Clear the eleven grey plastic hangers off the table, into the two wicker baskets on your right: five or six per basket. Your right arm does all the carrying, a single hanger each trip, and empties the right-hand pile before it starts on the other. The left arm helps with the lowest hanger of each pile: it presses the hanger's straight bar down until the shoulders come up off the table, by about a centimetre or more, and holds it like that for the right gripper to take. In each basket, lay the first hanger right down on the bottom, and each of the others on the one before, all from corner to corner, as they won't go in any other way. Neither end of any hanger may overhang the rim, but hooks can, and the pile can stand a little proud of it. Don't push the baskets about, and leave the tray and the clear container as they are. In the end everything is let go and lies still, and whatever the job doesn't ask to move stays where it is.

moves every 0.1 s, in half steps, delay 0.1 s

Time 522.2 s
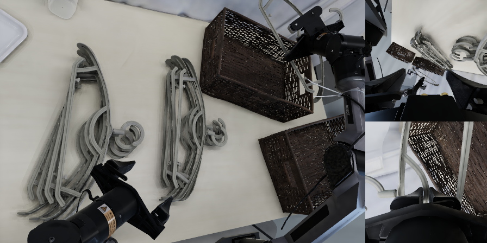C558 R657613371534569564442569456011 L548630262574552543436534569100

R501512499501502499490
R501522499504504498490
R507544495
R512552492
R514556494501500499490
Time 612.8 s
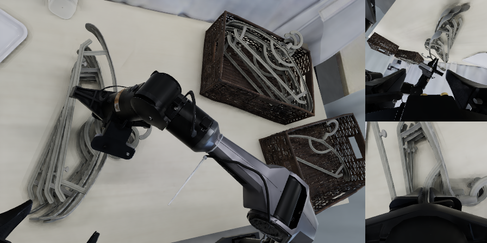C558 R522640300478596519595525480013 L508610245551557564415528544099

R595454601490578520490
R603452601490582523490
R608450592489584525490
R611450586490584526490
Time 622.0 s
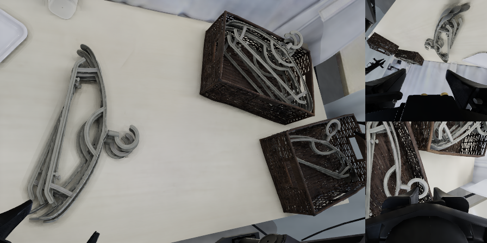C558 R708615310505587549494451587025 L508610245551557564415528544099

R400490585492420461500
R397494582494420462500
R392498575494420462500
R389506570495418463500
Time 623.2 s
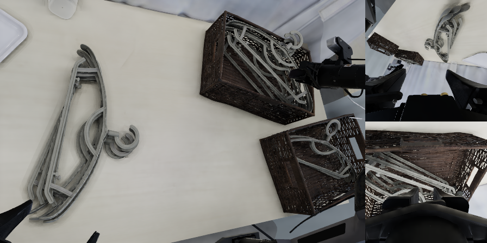C558 R648619341487591539401485502025 L508610245551557564415528544099

R371510521508418467500
R369510514510418468500
R367510507511418470500
R367510504511420470500
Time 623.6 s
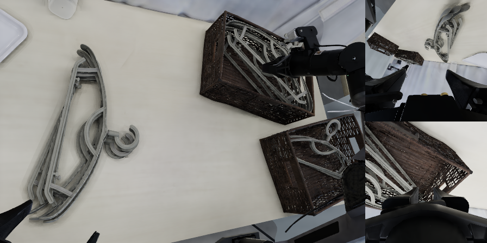C558 R625621343483592534410499457025 L508610245551557564415528544099

R367510499513420471500
R367510493514418472500
R368508486516418474500
R367508480517418475500
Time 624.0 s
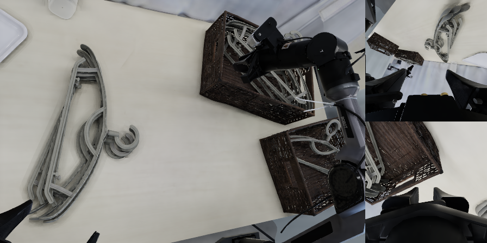C558 R602624341480593529439511422025 L508610245551557564415528544099

R368508473517418475500
R369508469519418476500
R371508461519418476500
R372510457520418478500
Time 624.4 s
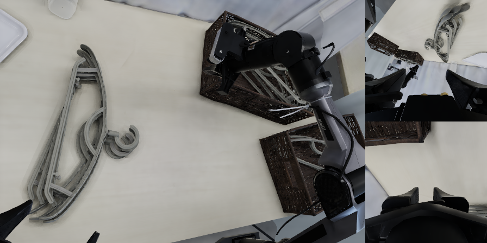C558 R579627335478594525482521404025 L508610245551557564415528544099

R373510450520418478500
R375512444522418479500
R378512438520418481500
R380514435522416482500
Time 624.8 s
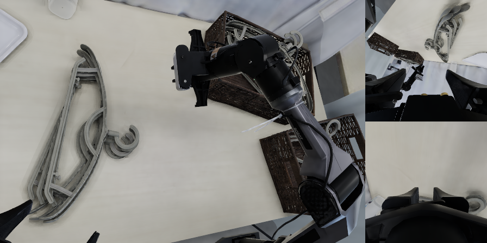C558 R558630324477595522529528408025 L508610245551557564415528544099

R384516428522416482500
R386520424522416482500
R387526420520418483500
R388532415520418483500
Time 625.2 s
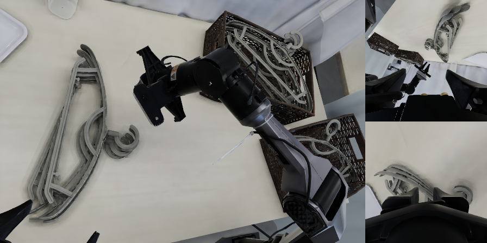C558 R540635311476595518569530434025 L508610245551557564415528544099

R395548419518422483500
R401562424515428484500
R431566454509450487500
R455562481505470488500
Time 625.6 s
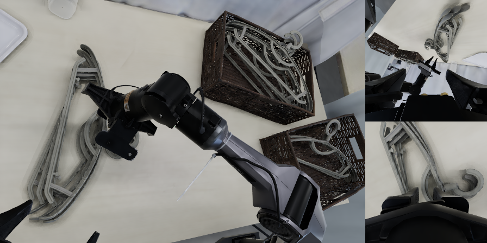C558 R523644296478597513592525470025 L508610245551557564415528544099

R477534501505486494500
R491510510506494497500
R496496507506496500500
R497492506506496500500
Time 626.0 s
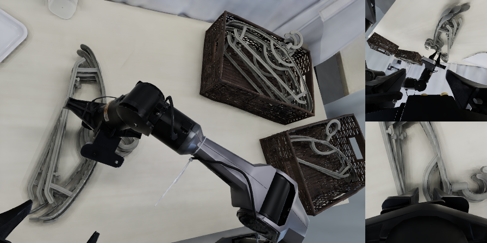C558 R520651294481597512595521477025 L508610245551557564415528544099

R499492504506496500500
R499492504504496501500
R499492504
R497494503
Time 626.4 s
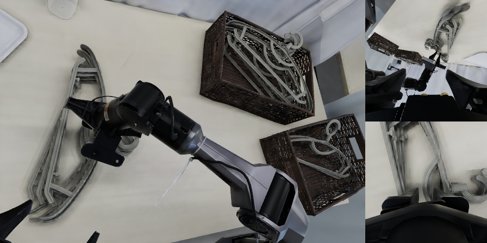C558 R520651295481597513595521479025 L508610245551557564415528544099

R497494500
R499494501
R499496501
hold
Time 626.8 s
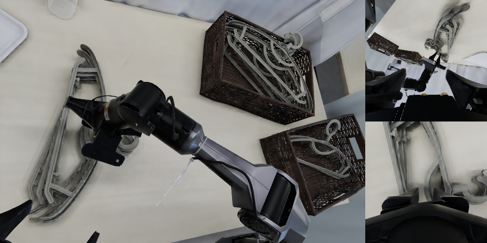C558 R519650295480597513595522479025 L508610245551557564415528544099

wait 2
R499514501500500497500
R496526502498500496500
R493534505497500494500
R492540503497500494500
R496538502494500495500
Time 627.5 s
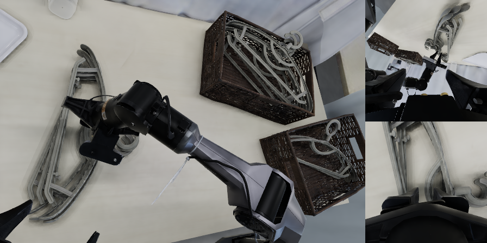C558 R518653296481597513595521480025 L508610245551557564415528544099

R497532500496500496500
R499526499
R499520499
R499516499
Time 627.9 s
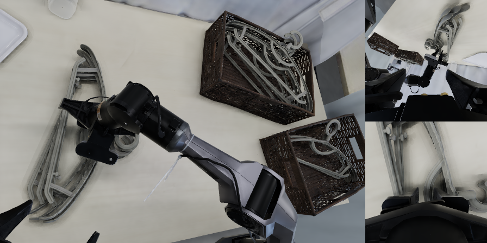C558 R518657296483598512596520480025 L508610245551557564415528544099

R499512499
R497508497
R497506497
R497506497
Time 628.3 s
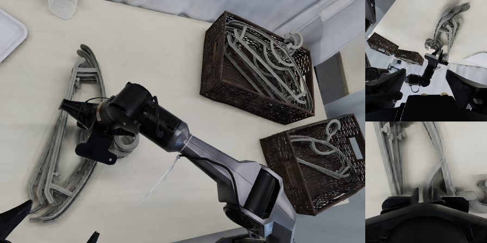C558 R518658296483598512596519480025 L508610245551557564415528544099

R499506499
R499506499
R500504500
hold
hold
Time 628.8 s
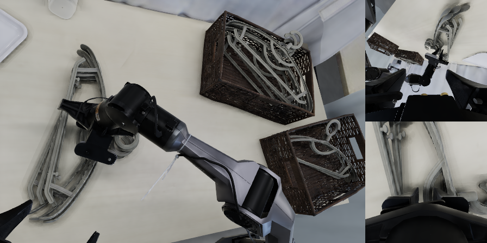C558 R518659296483598512596519480025 L508610245551557564415528544099

hold
R500502497499500499474
R499504499499500499474
R500504500500500500489
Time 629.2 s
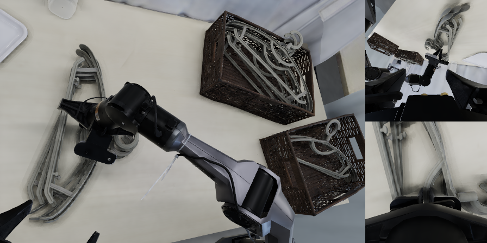C558 R518659296483598512596519480011 L508610245551557564415528544099

R501502499500500500490
R501504499500500500490
R503504497499500499490
R503504497
R504504498
R503490497
R503478497500500500490
R501462499503500503490
R500446500505500507490
R499420501508500512490
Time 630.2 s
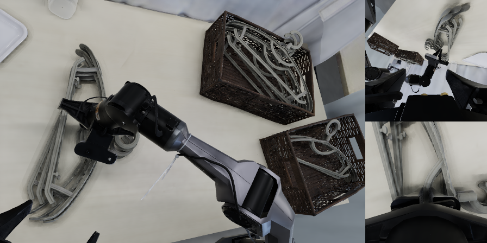C558 R518657296483598512596519480010 L508610245551557564415528544099

R497404503511500515490
R497426503508500512490
R497454503505500507490
R499480501
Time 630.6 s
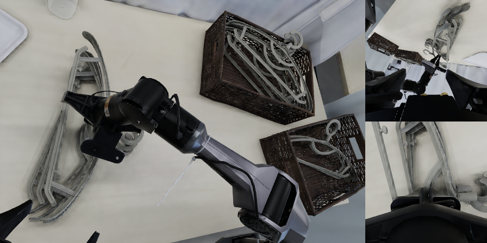C558 R518646297478596516595525481010 L508610245551557564415528544099

R499488499
R497488500
R499488501
R499488501
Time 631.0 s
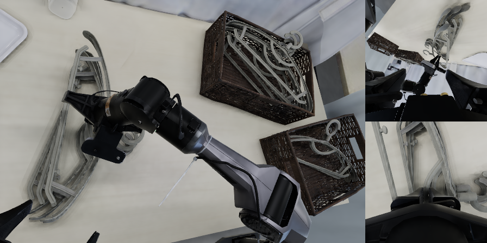C558 R518646296478596516595525481010 L508610245551557564415528544099

R496488502
R497490500
R499492501
R500496500
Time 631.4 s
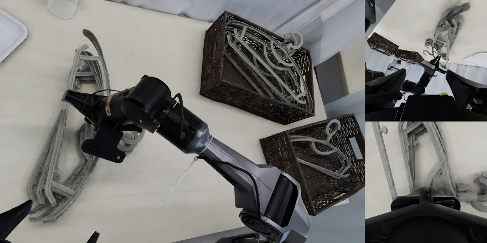C558 R518645297477596516595526481010 L508610245551557564415528544099

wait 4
R515492522497514503490
R530482541497528506490
R559466572495550512490
R583456596491566516490
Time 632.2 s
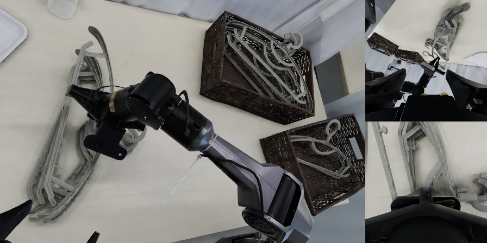C558 R520642299476596517593528474010 L508610245551557564415528544099

R603450606491576519490
R613448607490582520490
R618448599488582522490
R620450591489582525490
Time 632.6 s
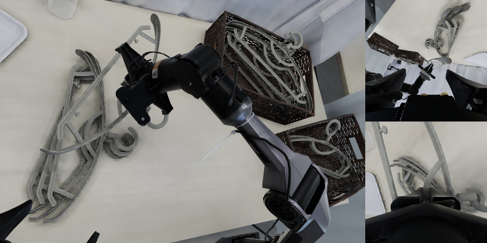C558 R536633317475594524571535439010 L508610245551557564415528544099

R625450583489582525491
R627450577490582526490
R631450570490582529491
R632450562490580529490
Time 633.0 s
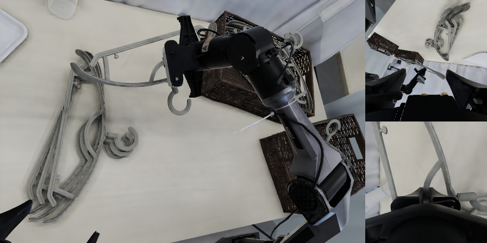C558 R556624331476592532531539413010 L508610245551557564415528544099

R635450554492580530490
R636450547493580532490
R635452538493580534491
R635452533493578534491
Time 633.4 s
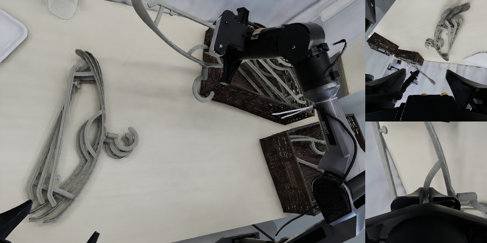C558 R579614341478589540484537408010 L508610245551557564415528544099

R632454527493578537491
R630454520495578539490
R625460510495576541491
R622464505494576543491
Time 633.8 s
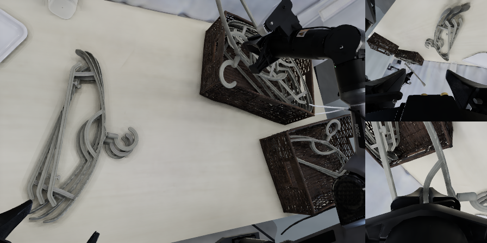C558 R601606345480586547440527425010 L508610245551557564414528544099

R615470501494574546490
R608476500493572547491
R603484496493570550491
R599488495494570551491
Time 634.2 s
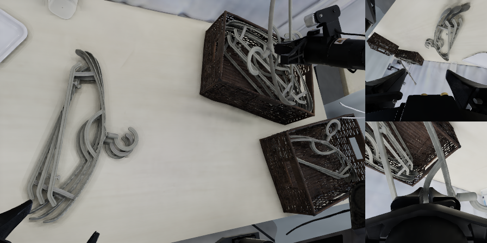C558 R620600345480583552411506456010 L508610245551557564414528544099

R602494492494570551491
R604496492496570550491
R613498488497572548490
R620500484498572547491
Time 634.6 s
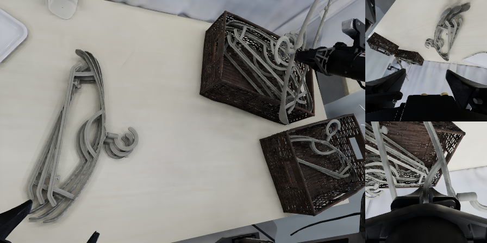C558 R637600342479581556402479494010 L508610245551557564414528544099

R626504479500574545490
R630506475500574545491
R633508466501576544491
R634508459502576542491
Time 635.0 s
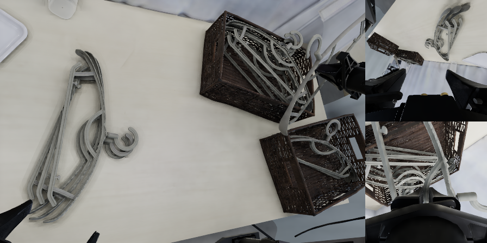C558 R657600337484578561416457533010 L508610245551557564414528544099

R633510451504576541491
R633510445505576539490
R634514435505576539491
R635518428506578538490
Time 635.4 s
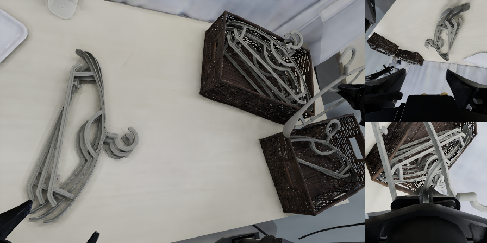C558 R679602328494575566449441563010 L508610245551557564414528544099

R636524415506578535490
R637530405504578531490
R625536400503570524490
R614542398499564516491
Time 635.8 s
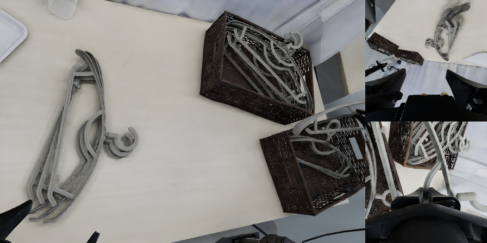C558 R700607313509575566491435575010 L508610245551557564414528544099

R588538415498548509490
R567532431496536504490
R540520458496520502490
R523510478497510500490
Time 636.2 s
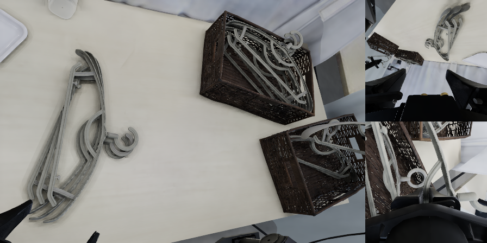C558 R713612300520577561515436575010 L508610245551557564414528544099

R514506491499506499490
R511506494
R511506494
R511506494
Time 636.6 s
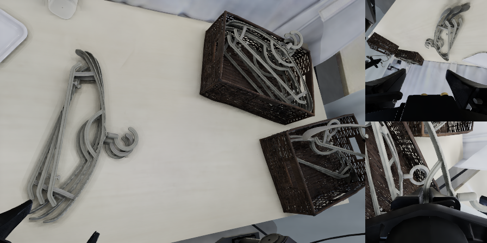C558 R714612299521577560517436575010 L508610245551557564414528544099

R508506494
R507504495
R504504498
hold
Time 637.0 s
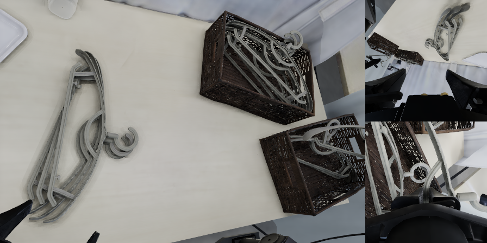C558 R715613298522577560517437575010 L508610245551557564414528544099

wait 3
R499512499
R499524499501500501490
R494542500
R490554508499500501490
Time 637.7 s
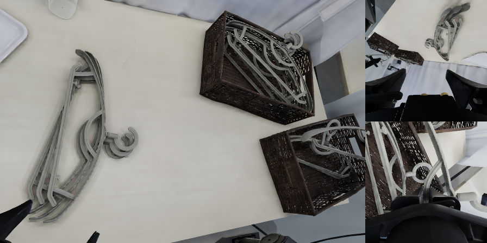C558 R715616298523577559518437576010 L508610245551557564414528544099

R489562512
R488566516496500502490
R490570518495498506490
R494570516493498507490
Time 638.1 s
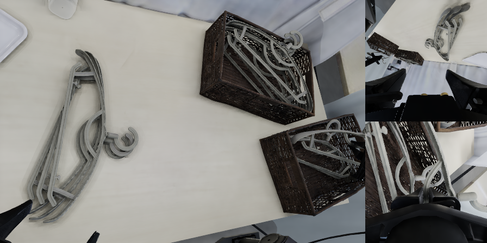C558 R714626297523579557520439577010 L508610245551557564414528544099

R502566513491498516490
R506564511490500523490
R510558507489500530490
R510554498486498533490
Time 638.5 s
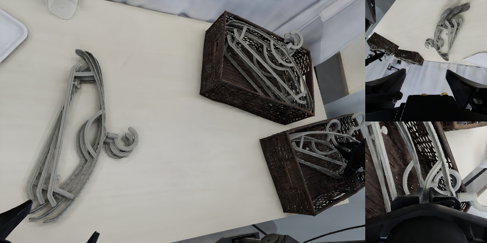C558 R715637299516584553526445579010 L508610245551557564414528544099

R507550493489498528490
R502550491488498519490
R500544494492498509490
R499538499496500502490
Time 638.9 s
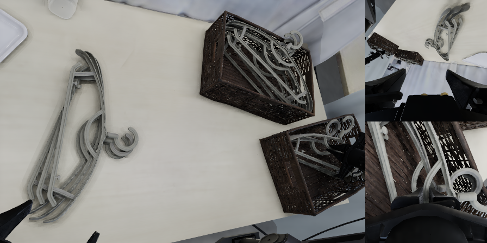C558 R716646298504588547533454583010 L508610245551557564414528544099

R499524501
R499514501
R499508501500500500516
R499506501499500501516
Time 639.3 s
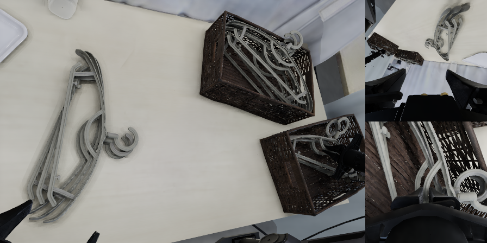C558 R716649298504589546533455583012 L508610245551557564414528544099

R499506501499500501512
R497502500
hold
hold
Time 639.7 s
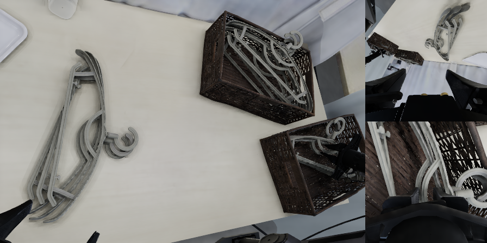C558 R716650298504589546533456583025 L508610245551557564414528544099

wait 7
R498474490
R496448480
R496400475
R497360473
R497342497501492487500
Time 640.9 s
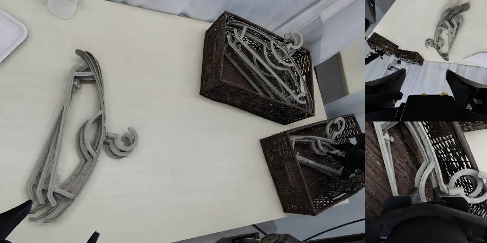C558 R715641296503589545533456584025 L508610245551557564414528544099

R494340519502482477500
R473380554500462467500
R453416582498446460500
R430454596495432461500
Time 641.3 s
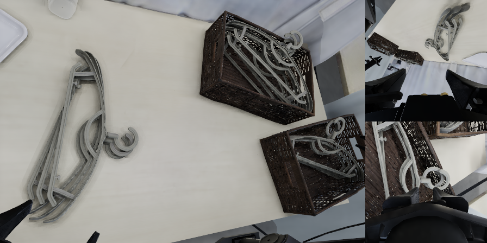C558 R715618300509588546517453587025 L508610245551557564414528544099

R419474596494426462500
R410486591494422465500
R405492587493422466500
R398500580493422466500
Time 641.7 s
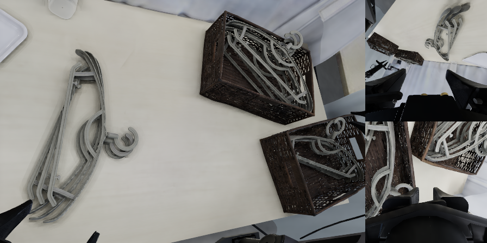C558 R701613317506588548471456585025 L508610245551557564414528544099

R394508576491422468500
R390512571493422469500
R387514568496422469500
R383514561496422469500
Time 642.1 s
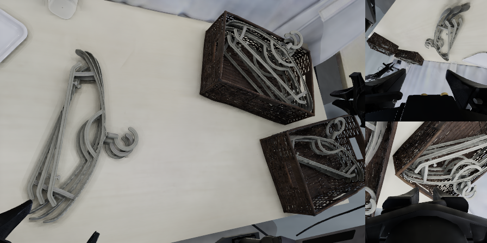C558 R682614329500589546431467564025 L508610245551557564414528544099

R380514556497420468500
R378514552498420469500
R376514548500420470500
R373514539501422472500
